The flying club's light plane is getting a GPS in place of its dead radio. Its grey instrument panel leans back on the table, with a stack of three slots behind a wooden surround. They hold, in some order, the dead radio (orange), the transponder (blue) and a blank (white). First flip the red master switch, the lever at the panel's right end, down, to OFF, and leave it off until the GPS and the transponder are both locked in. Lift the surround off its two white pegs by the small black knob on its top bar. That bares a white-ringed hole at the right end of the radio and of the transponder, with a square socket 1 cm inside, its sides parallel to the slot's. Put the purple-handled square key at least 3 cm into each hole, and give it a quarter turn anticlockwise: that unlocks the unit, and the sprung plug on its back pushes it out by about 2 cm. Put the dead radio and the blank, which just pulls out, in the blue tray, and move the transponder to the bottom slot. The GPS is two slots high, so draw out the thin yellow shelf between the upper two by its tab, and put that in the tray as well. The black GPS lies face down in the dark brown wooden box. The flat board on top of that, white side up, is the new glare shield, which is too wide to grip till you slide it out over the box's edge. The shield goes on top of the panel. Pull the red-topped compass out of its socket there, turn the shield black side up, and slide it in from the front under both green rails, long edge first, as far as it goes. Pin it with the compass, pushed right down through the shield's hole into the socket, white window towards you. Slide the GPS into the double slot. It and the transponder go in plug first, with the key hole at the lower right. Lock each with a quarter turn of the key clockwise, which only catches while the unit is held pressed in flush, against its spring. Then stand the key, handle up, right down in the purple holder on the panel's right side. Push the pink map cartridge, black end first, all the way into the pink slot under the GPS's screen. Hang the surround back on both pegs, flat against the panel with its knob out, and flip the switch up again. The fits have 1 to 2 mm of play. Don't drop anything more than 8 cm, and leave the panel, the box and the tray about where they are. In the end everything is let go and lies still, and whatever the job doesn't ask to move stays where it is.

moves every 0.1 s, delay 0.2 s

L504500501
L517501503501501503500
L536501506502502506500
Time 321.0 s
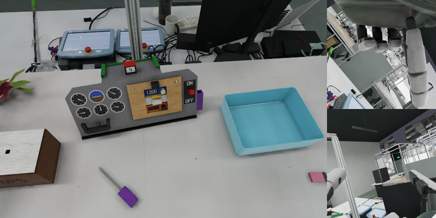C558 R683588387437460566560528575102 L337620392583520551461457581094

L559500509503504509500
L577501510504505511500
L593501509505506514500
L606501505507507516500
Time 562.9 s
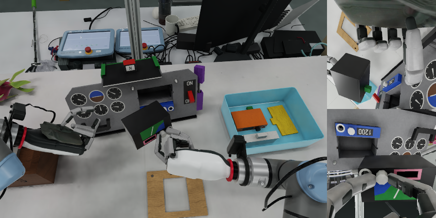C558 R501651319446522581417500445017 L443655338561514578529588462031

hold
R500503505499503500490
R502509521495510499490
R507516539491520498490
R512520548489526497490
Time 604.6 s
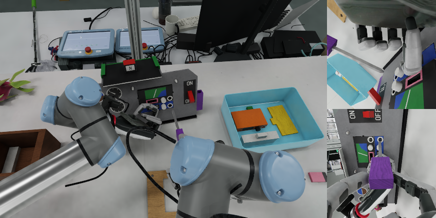C558 R517661315465536587506593464036 L493677360561514578529588462000

R501502509
R499504509
R498505511
R496503512
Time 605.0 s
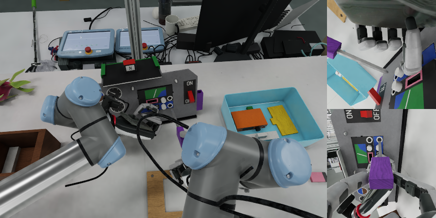C558 R518662318462537585505592462036 L493677360561514578529588462000

R496503511
R496503511
R496503510
R496502510
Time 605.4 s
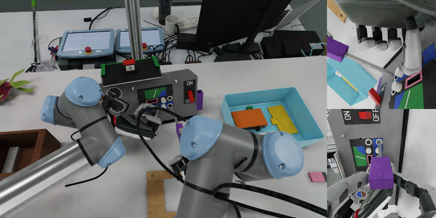C558 R517663322462537585505592462036 L493677360561514578529588462000

R496502510
R497501506
R497501506
R497500505
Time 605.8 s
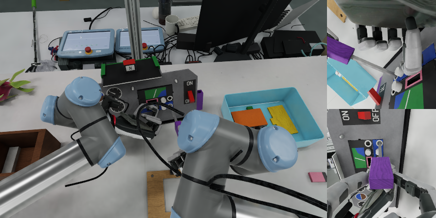C558 R516665325462537585505592462036 L493677360561514578529588462000

R497501507
R497501507
R498501506
R498501505
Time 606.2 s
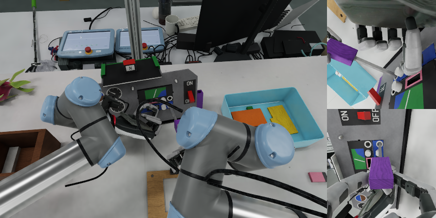C558 R516665327462537585505592462036 L493677360561514578529588462000

R498500504
R497501504
R497500504
R497500504
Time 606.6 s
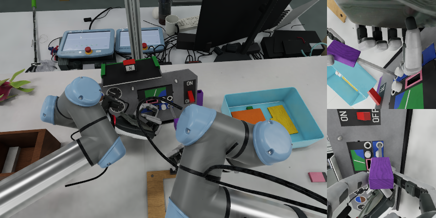C558 R516666328462537585505592462036 L493677360561514578529588462000

R498500504
R498500504
R498500504
R498500503
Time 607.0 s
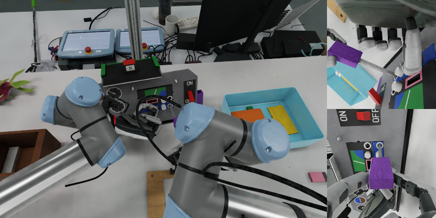C558 R516666329462537585505592462036 L493677360561514578529588462000

R497500503
R497500503
R497500504
R498500504
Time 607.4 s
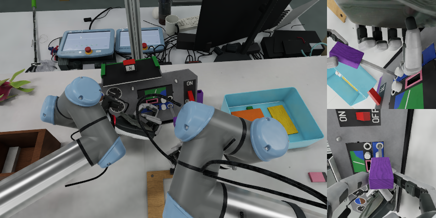C558 R515666330462537585505592462036 L493677360561514578529588462000

R498500504
R498500503
R498500502
R498499501
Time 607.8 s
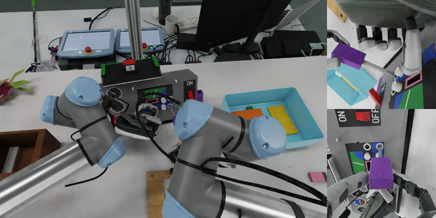C558 R515667331462537585505592462036 L493677360561514578529588462000

R498499501
R498499501
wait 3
R499499500498503508490
R499499500497506515490
R501499500495509520490
R502500500495509520490
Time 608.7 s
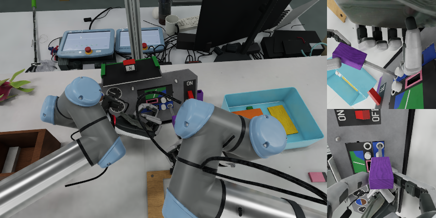C558 R514667332461536585500592461036 L493677360561514578529588462000

R503500500495509520490
R503500500495509520490
R503501500495508520490
R502501499495508521490
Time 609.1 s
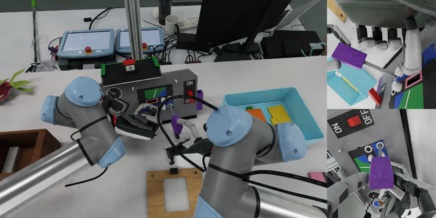C558 R514666332462531587472586457036 L493677360561514578529588462000

R502502499495508521490
R501501498495508520490
R501502498495508520490
R501502498496508521490
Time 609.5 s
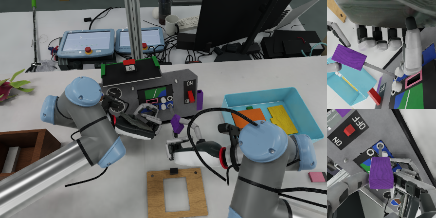C558 R514666332463527589450574456036 L493677360561514578529588462000

R501502498495508521490
R501502498495508521490
R501501498495508520490
R501502497495508520490
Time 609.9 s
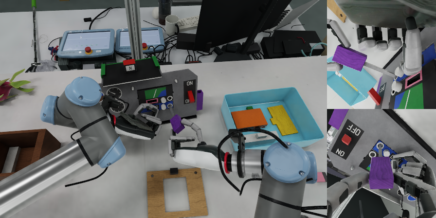C558 R514666332465523591426553459036 L493677360561514578529588462000

R501503497495508520490
R501503498495508521490
R501503498495508521490
R501503498495508520490
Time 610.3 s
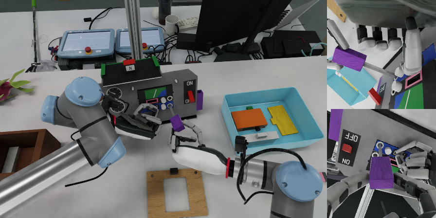C558 R514665332469520593413533464036 L493677360561514578529588462000

R501503497495508520490
R501503497495508520490
R501503498495507521490
R501503498495507521490
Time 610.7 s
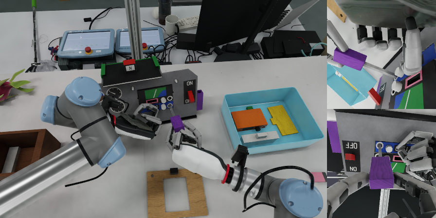C558 R514665332474518595404504473036 L493677360561514578529588462000

R500503498498502506490
R500502497501497491490
R501498493503495487490
R503495488501497494490
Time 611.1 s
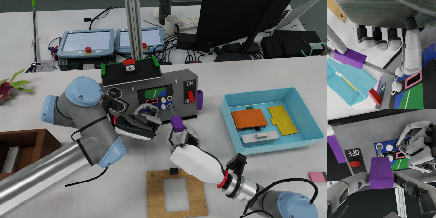C558 R515666332477518596403486479036 L493677360561514578529588462000

R504495484
R504495483
R503497487
R503497487
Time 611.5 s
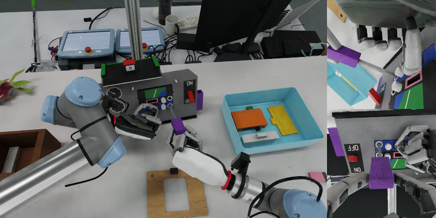C558 R515664328475518595403495476036 L493677360561514578529588462000

R504497487
R505496483
R505496483
R503497487
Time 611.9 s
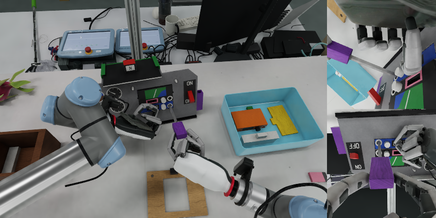C558 R516662324475518595403495476036 L493677360561514578529588462000

R503494490 L500499495
R503490491 L500497489
R503487490 L500495484
R502492493 L501497487
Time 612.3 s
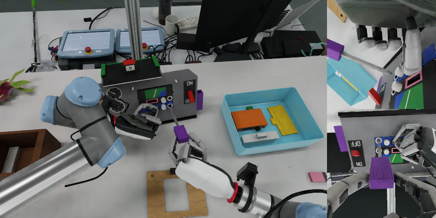C558 R517660320475518595403495476036 L493676360561514578529588462000

R501497497 L500497488500500501514
R501501499 L499497487500500501506
R501501499 L498496484
L494496487500501500510
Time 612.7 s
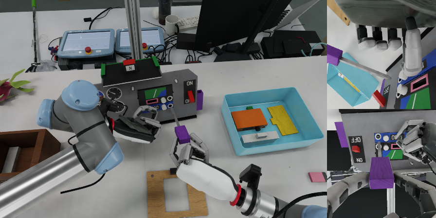C558 R518657318475518595403495476036 L493675356560514578529588462001

L490496490500501500511
L487495492500501500506
L486494495500500500515
L487495495500500500514
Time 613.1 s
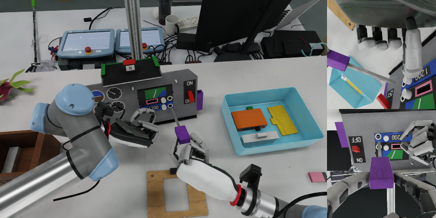C558 R518657318475518595403495476036 L490673352561514578528588462005

L488495495500500500509
L490496496500500500505
L491496496500500500516
L492497497500500500516
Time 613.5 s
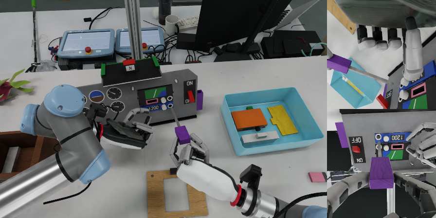C558 R518657318475518595403495476036 L486672350561514578528588462014

L492497496500500500510
L492497497500500500505
L493497497
L494497498
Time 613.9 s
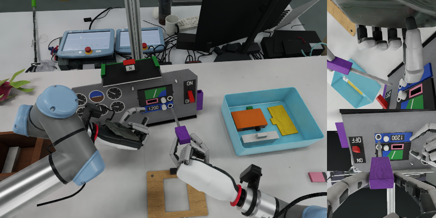C558 R518657318475518595403495476036 L483671348561514578528588462025

L496498498
L496498498500500500515
L496498498500500500515
L496498499500500500510
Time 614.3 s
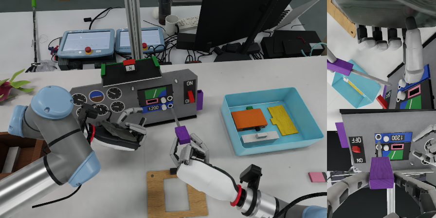C558 R518657318475518595403495476036 L481670348561514578528588462028

L496498499500500500506
L497498499500500500505
L497498498500500499505
L497498499500500500505
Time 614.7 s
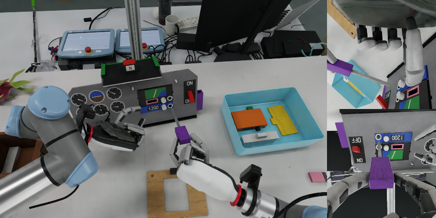C558 R518657318475518595403495476036 L479669347561514578528588462035

L497498499500500500505
L498498499500500500505
L500497499500500499505
L499498499500500500505
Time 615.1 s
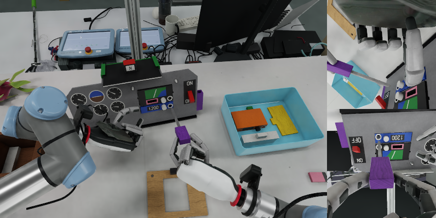C558 R518657318475518595403495476036 L478669347561514578528588462035

L498498499500500500505
L498498499500500500505
L498498499500500499505
L498498499500500500505
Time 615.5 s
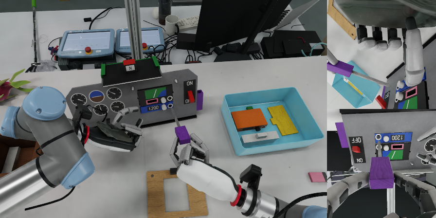C558 R518657318475518595403495476036 L477669346561514578529588462035

L498498499
hold
L501498500
hold
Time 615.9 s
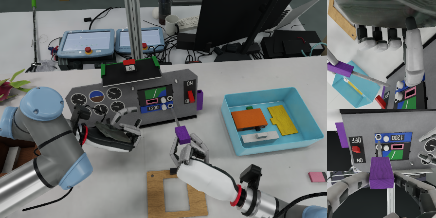C558 R518657318475518595403495476036 L476668346560514578529588462035

hold
R507494503502500498490
R526477509505498492490
R550457515507495485490
R567444515508494481490
R567448508506494481490
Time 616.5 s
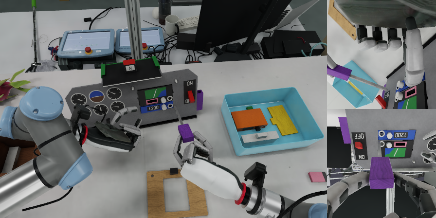C558 R523653319475516595403501474036 L476668346561514578529588462035

R549463502504496486490
R524482500501498493490
R506496500
hold
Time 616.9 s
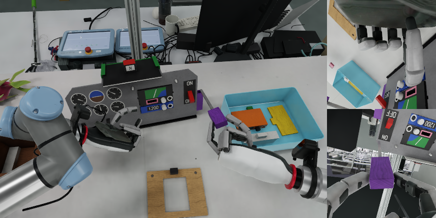C558 R543637322472515595408522469036 L476668346561514578529588462035

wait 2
R499502505
R497509518496501499490
R495517537491502497490
R495521557486504495490
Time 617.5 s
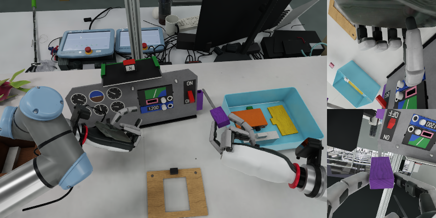C558 R544637323472516595408523469036 L477668346561514578529588462035

R497518573482506493490
R503507585478509493490
R510490588474512494490
R518471583473515496490
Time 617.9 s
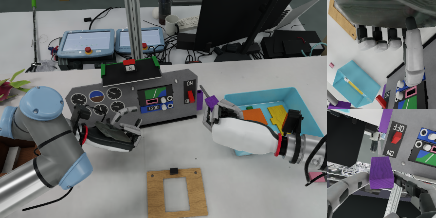C558 R543644344479535591408524470036 L477668346561514578529588462036

R523453571473517497490
R525440556475518498490
R523434539477517500490
R519441523482514501490
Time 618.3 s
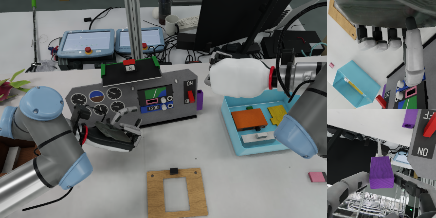C558 R549634372498564577404521480036 L477668346561514578529588462036

R512459511489509501490
R505481504496504500490
R501494502
hold
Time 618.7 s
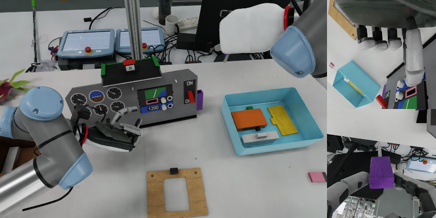C558 R555616380508578562402518491036 L477668346561514578529588462036

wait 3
R499501502499501500490
R497506507495504501490
R494513513491508502490
R491518519486513502490
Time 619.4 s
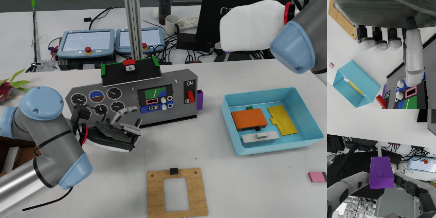C558 R555615381509579561402518492036 L477668346561514578529588462036

R487520521483516503490
R482522521480519503490
R479521518479521504490
R476518515479523504490
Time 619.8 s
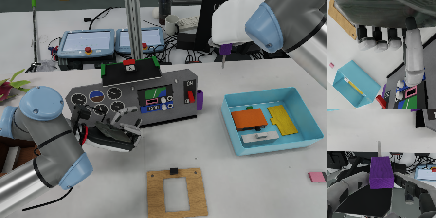C558 R552621387516588544401515506036 L477668346561514578529588462036

R473513510479524504490
R472509506480524504490
R472505502481523504490
R474502499484521504490
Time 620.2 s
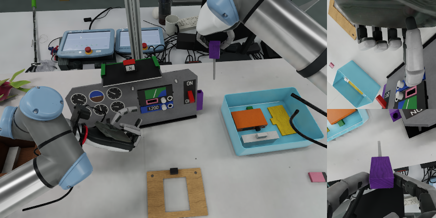C558 R544627393520597514406515530036 L477668346561514578529588462036

R477500497487518503490
R482499497490514502490
R488499497493509501490
R493500498497504500490
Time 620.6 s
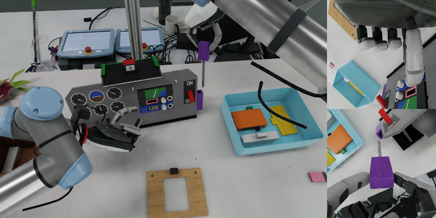C558 R536628393517598490415519550036 L477668346561514578529588462036

R497500498
R498501499
R498501499
R498501499
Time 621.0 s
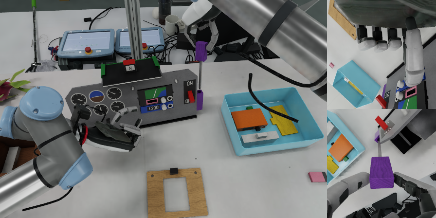C558 R534627392516598485418521554036 L477668346561514578529588462036

R498501499
R498501499
hold
hold
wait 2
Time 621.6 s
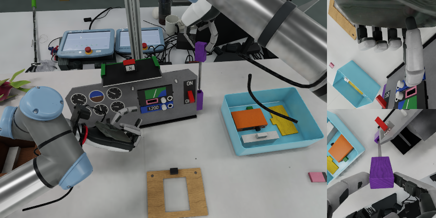C558 R534628392516598485418521554036 L477668346561514578529588462036

R500503499
R501507497
R501511496
R504513496
R503514495
R504515495
R503517494
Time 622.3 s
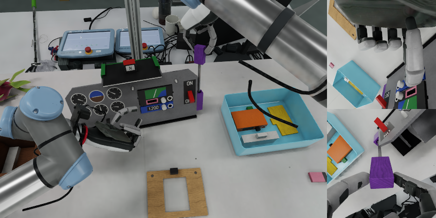C558 R534631391516598486418521553036 L477668346561514578529588462036

R504517495
R503516495
R503515495
R503514495
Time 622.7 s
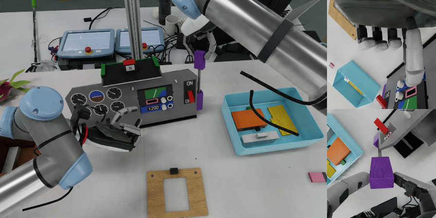C558 R534635389516598486418521553036 L477668346561514578529588462036

R503513496
R503512496
R503511496
R503510496
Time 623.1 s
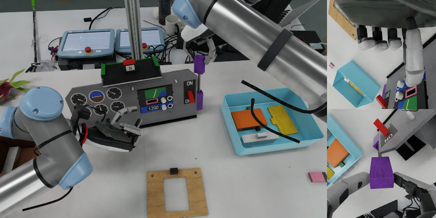C558 R534639388516598486418521553036 L477668346561514578529588462036

R503509497
R503509498
R503508498
R503507498
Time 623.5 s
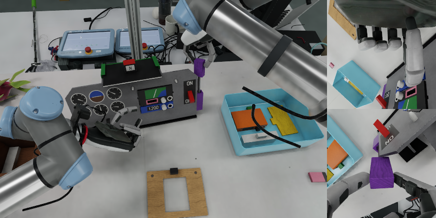C558 R534642387516598486418521553036 L477668346561514578529588462036

R503506498
R503506498
R503507498
R503506498
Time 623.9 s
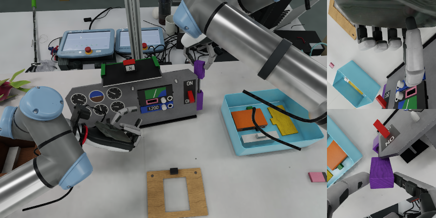C558 R535644386516598486418521553036 L477668346561514578529588462036

R503506498
R502505498
R502505498
R503505499
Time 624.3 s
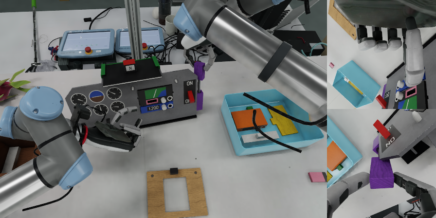C558 R535645386516598486418521553036 L477668346561514578529588462036

R503505499
R503505499
R502505498
R503505498
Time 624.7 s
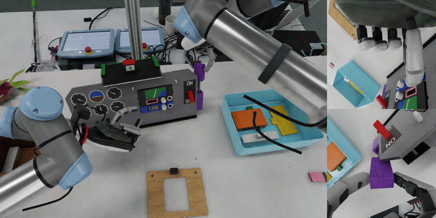C558 R535647385516598486418521553036 L477668346561514578529588462036

R503505498
R503504499
R502504499
R502504499
